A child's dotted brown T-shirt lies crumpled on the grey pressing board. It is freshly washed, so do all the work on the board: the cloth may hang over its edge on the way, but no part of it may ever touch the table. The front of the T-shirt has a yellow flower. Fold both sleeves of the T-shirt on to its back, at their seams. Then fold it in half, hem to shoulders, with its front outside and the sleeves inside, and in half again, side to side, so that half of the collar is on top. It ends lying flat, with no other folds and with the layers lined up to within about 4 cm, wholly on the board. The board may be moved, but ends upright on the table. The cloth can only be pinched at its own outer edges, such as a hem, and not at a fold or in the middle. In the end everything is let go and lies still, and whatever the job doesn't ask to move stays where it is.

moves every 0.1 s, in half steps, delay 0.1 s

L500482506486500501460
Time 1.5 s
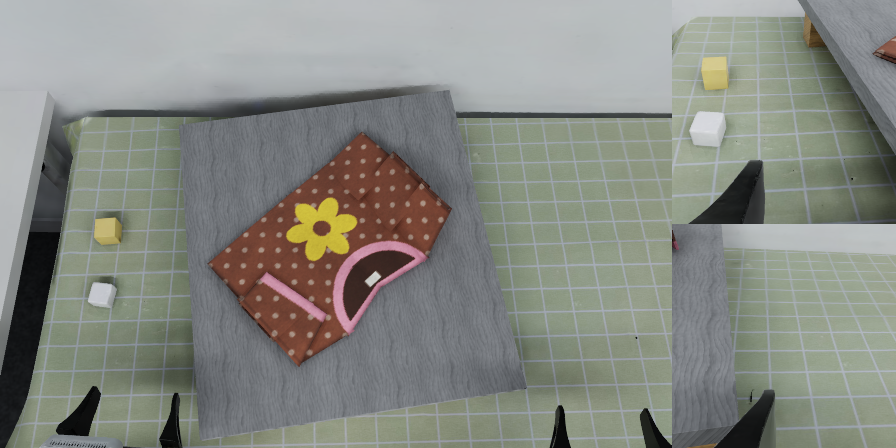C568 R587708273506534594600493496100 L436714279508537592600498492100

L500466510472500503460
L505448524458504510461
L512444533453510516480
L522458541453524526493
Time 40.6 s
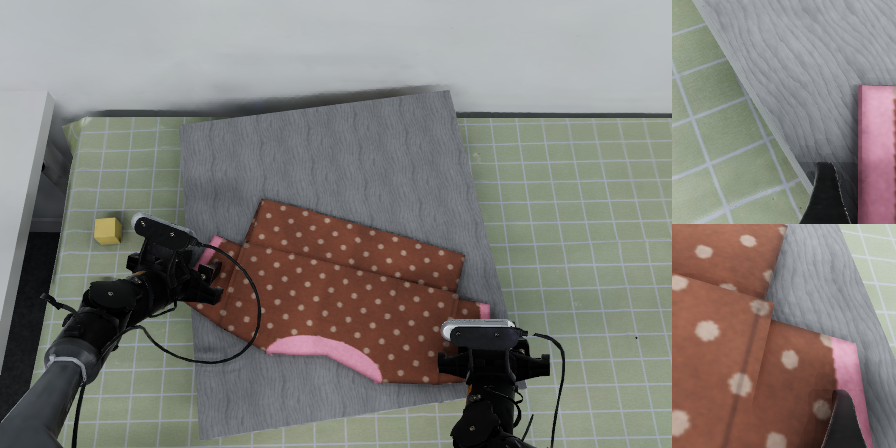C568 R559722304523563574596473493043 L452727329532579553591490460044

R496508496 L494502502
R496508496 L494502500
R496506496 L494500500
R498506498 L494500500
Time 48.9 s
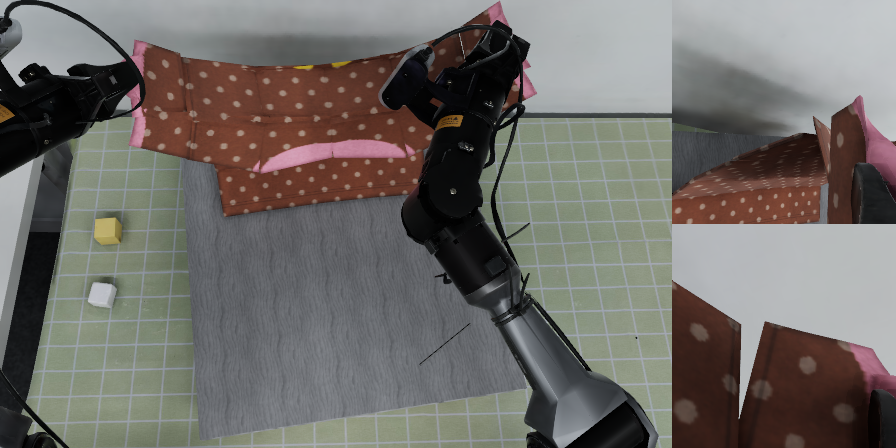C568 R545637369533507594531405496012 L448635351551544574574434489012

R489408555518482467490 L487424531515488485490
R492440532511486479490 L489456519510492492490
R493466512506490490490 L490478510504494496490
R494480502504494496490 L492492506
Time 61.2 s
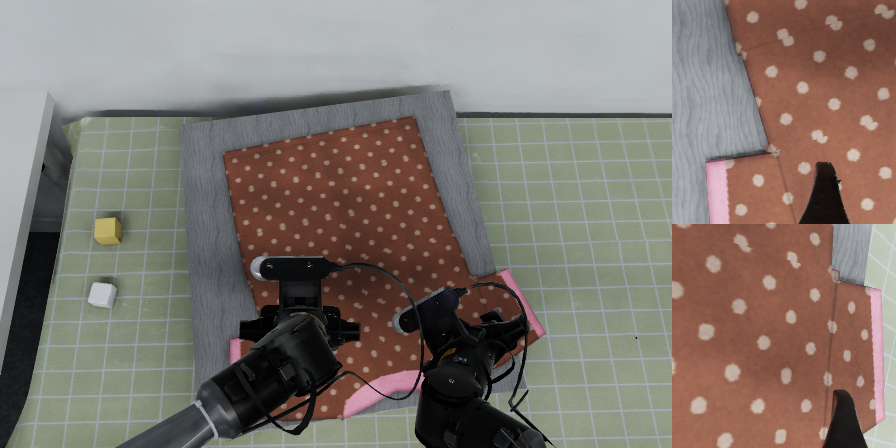C568 R553707301535577553578444530043 L491707304496594533600506495044

R559494469478508537500 L532510623486574503500
R547494470484506541500 L526512627490574498500
R535492474492504540500 L512512632498576496500
R529492479498502542500 L502510634504574494500
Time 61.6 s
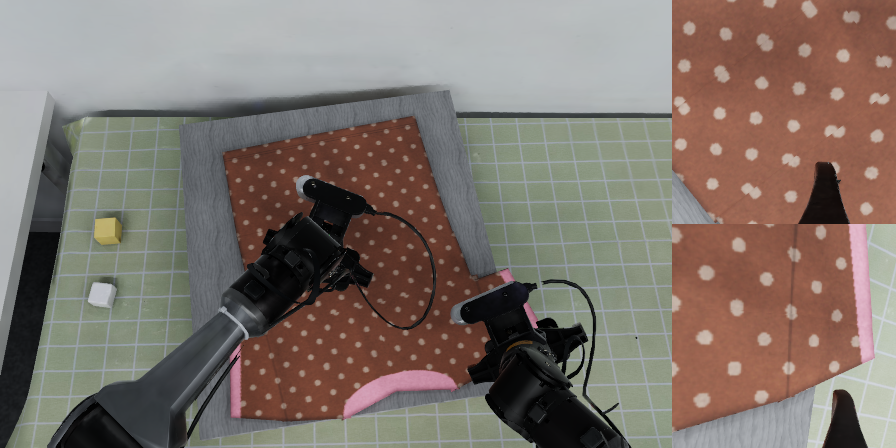C568 R565706296524589539589464528043 L497710327507597525590505456044

R521490485506502540500 L486508633512574495500
R518488491512502539500 L476504633518572495500
R516486497520502537500 L464502628524570495500
R514484501524502533500 L454502622528570495500
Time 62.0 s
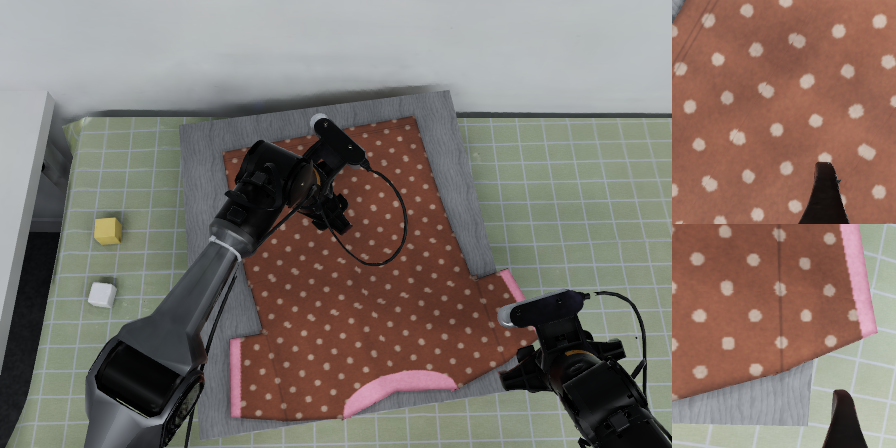C568 R571705292506592538596484523043 L496713351521594526565506424044

R514480505529504529500 L443506615534566498500
R516474507533506526500 L435512609538564500500
R516470509533506520500 L440514591536554500500
R515468511531504517500 L446510577532546501500
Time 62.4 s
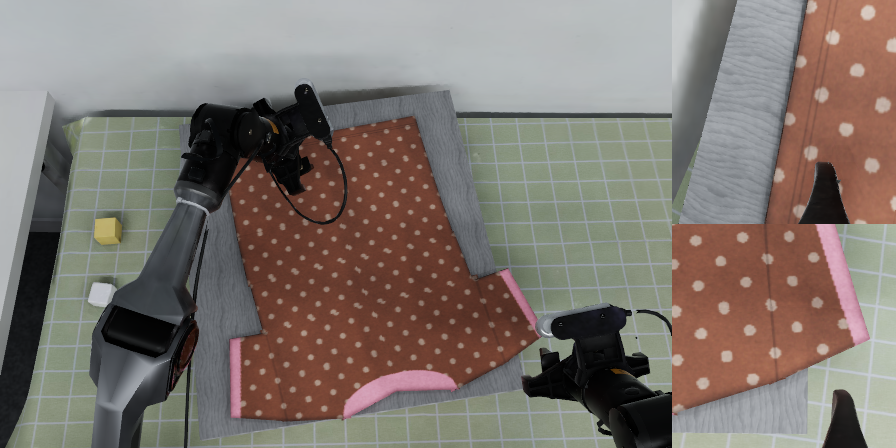C568 R574703291494587549598497517043 L486716371533589532534521408044

R507474512522502509500 L468500546520528499500
R502482510514498505500 L487492517510516498500
R500488508510498504500 L496490498502506496500
R500490508510498500500 L504488492
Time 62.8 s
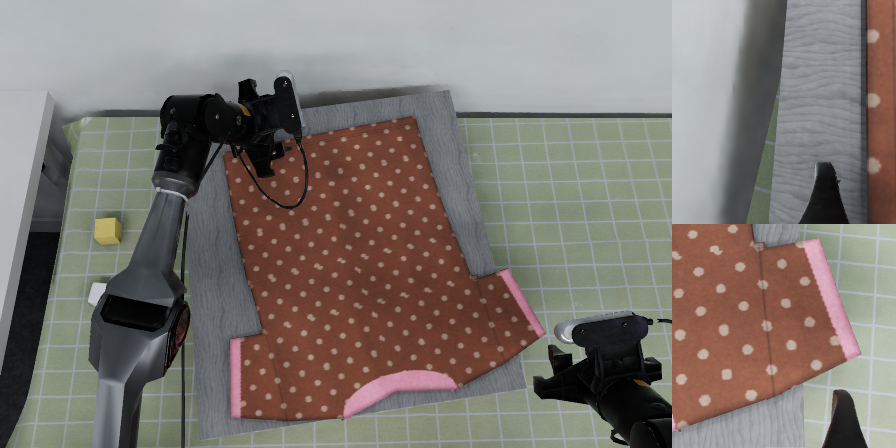C568 R576700292490583556599502515043 L480719380538585537520531407044

R498490508510500500500 L502488494
R498490508510500502500 L500482496
R500492506508500500500 L500478498
R500496504 L500484498
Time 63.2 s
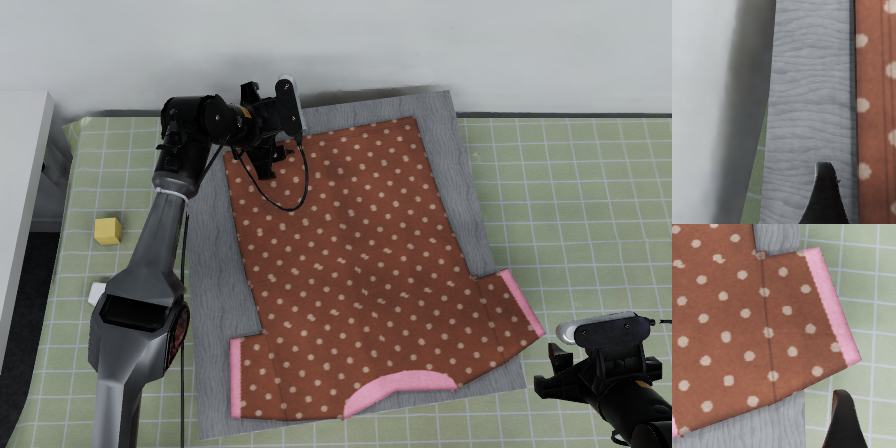C568 R576699292489581558599502515043 L481719379539585536519530407044

L498494500
hold
hold
hold
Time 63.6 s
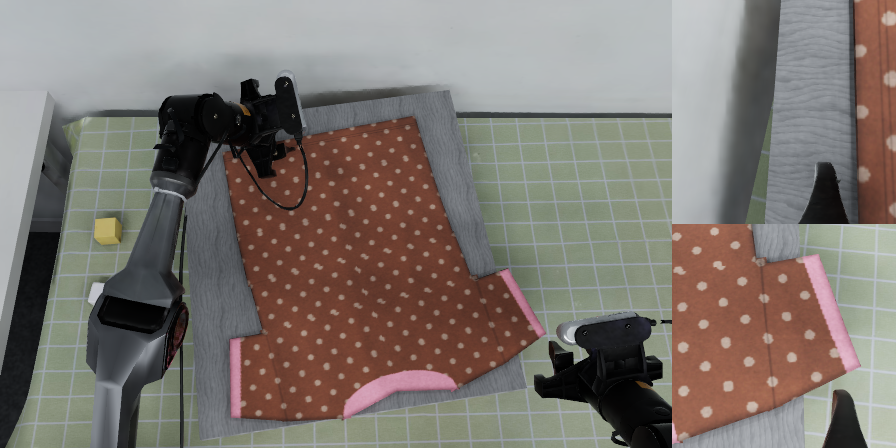C568 R576699293489580559599502515043 L481717379540584536519531407044

hold
hold
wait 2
R475494517494498506500 L476486491496486498500
R450490536490498510500 L451472486494472496500
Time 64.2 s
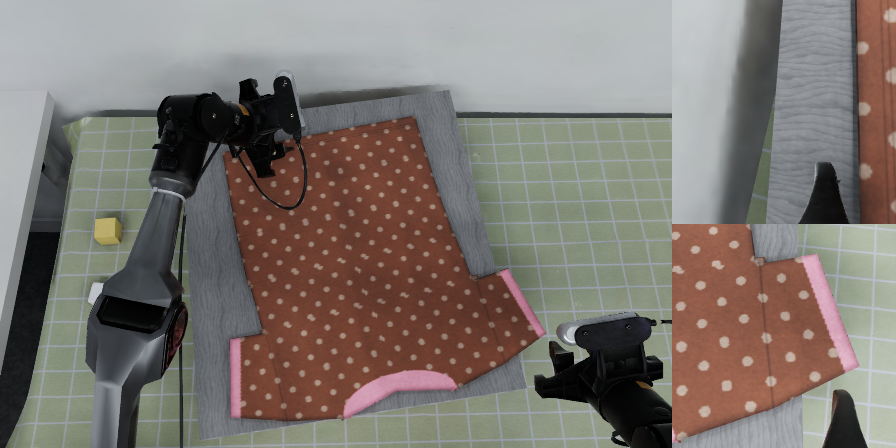C568 R575699293489580559599502516043 L481717379540584536520530407044

R413488558487498517500 L417458474492452492500
R389502567479498521500 L392448469494438492500
R371516564475498521500 L380454454496432490500
R361524559473498519500 L379462444496430490500
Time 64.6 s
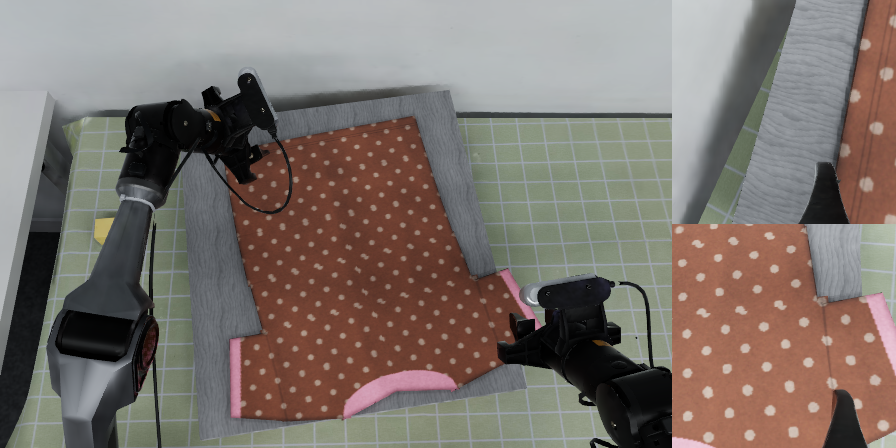C568 R561697303480582554598512518043 L468711372534585540544523413044

R352524545473500517500 L387470431496434490500
R347526535473502515500 L394472425498436490500
R347526519472502511500 L404474416500440490500
R346526509474502507500 L408474410500442490500
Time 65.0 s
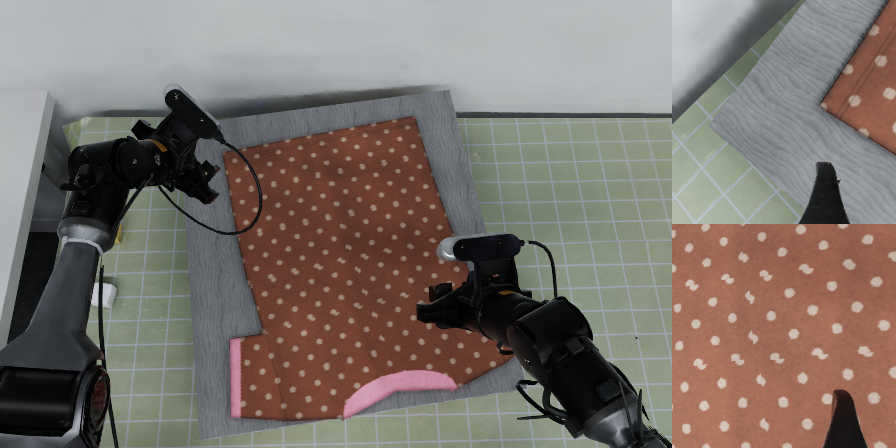C568 R535701311471586542595524518043 L450705359522586547574517435044

R348526493474502505500 L416474406502444490500
R347524483474502503500 L419474402502444490500
R350526469476502501500 L427474399504446490500
R354526459476502499500 L431476397506448490500
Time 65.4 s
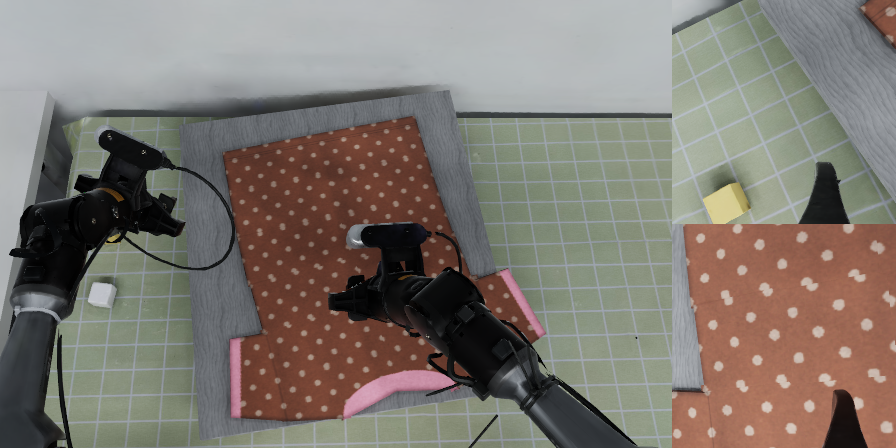C568 R508704311466589531594530515043 L437701342511585551592511462044

R359526442478504497500 L437478397506450490500
R363526434478504497500 L443478397506450490500
R372532422480504495500 L449486398508452490500
R380538416480504493500 L453494398508454490500
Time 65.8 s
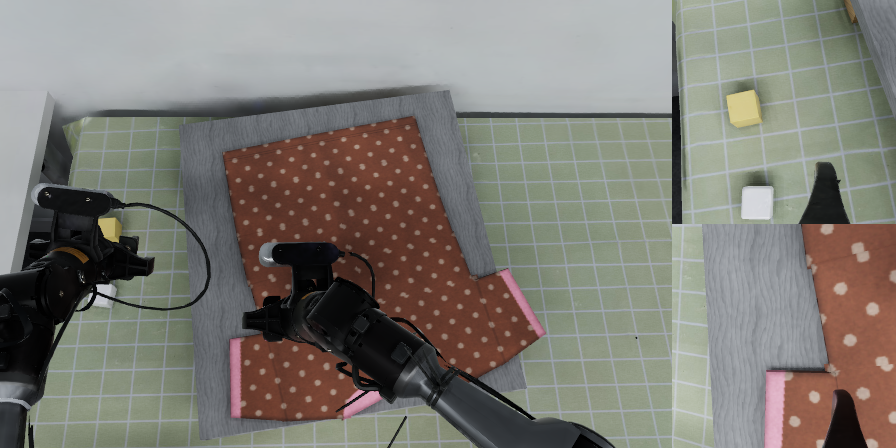C568 R482708302465591522594533511043 L428696324502583555599505490044

R402542420484504493500 L460504412506462492500
R423542430486504493500 L469508427504468494500
R460530458492504492500 L480506459504482498500
R487518483494504494500 L487504483502490500500
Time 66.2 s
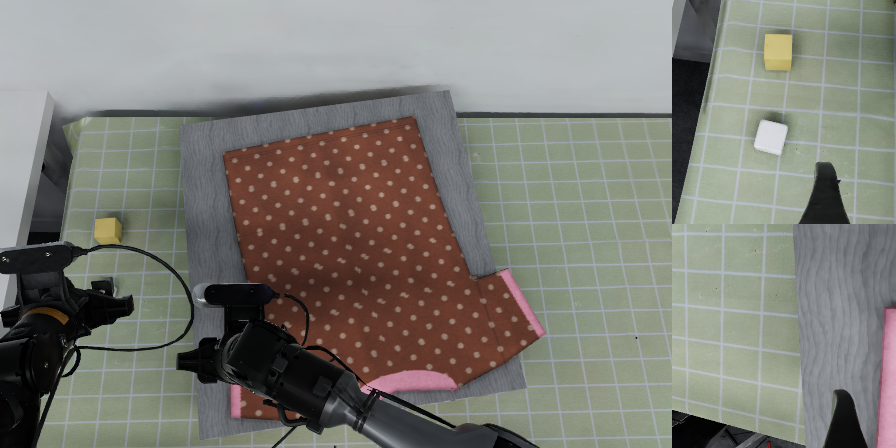C568 R465714290467593515594532508043 L423696309494582557599499511044

R504508496498502494500 L492502496
R508504504 L494500500
R508506504 L494500500
R508506504 L494500500
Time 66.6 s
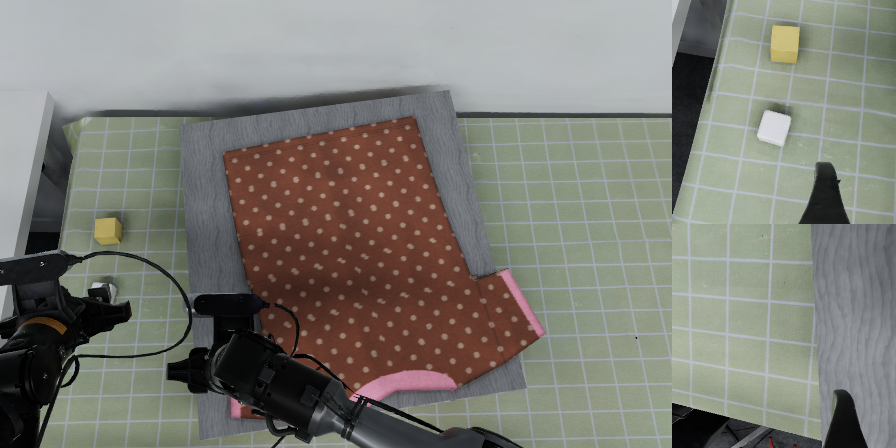C568 R463714288467593514594532508043 L422696308494582557599498514044

R508508502 L494500502
R506506502 L496500502
R504502502
hold
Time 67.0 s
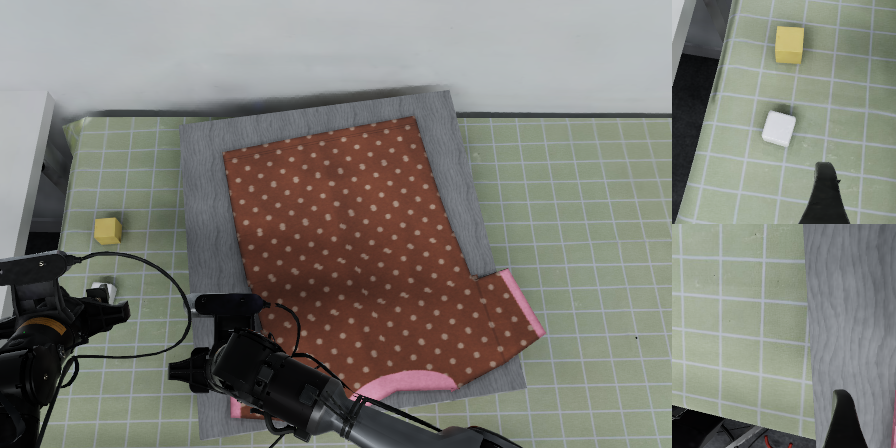C568 R464715288469594514595530508043 L421696308492581558599499514044

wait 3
R500506502
R502512504498500498500
R502516506
R502518508500498496500
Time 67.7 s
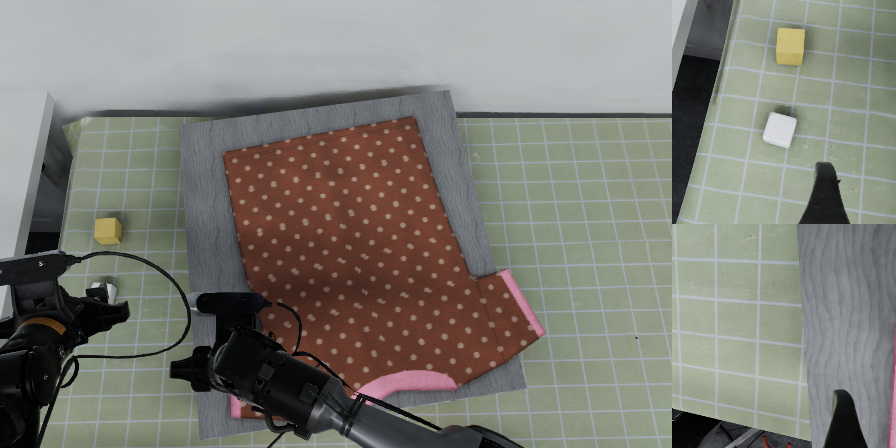C568 R464716288470594514595529507043 L421696308492581558599500514044

R502518506
R500512504
R500512504500496496500
R500516504
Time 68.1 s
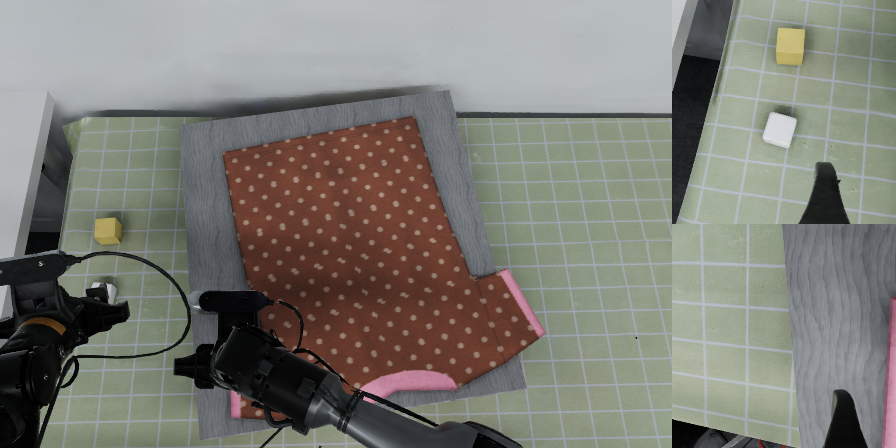C568 R465718289472595513596528507043 L421696308492581558599500514044

R500518504500498494500
R500514504
R500512502
R500512500
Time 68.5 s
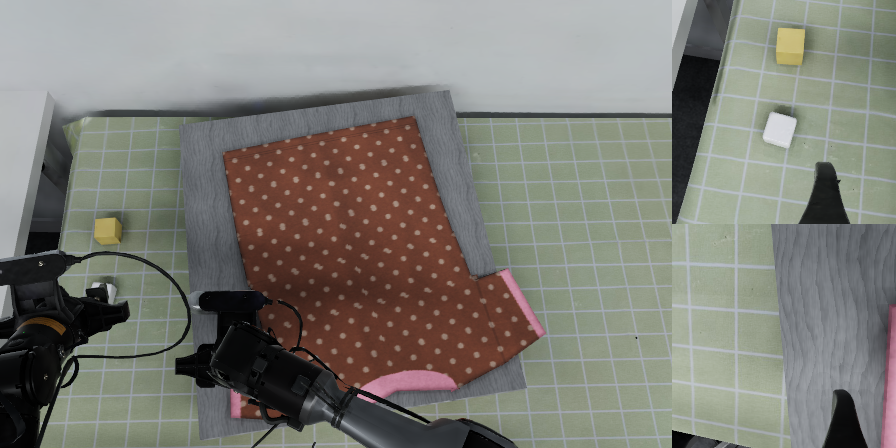C568 R465721290474596513597525507043 L421696308492581558599500514044

R500512500
R498516500
R496516502
R494514502
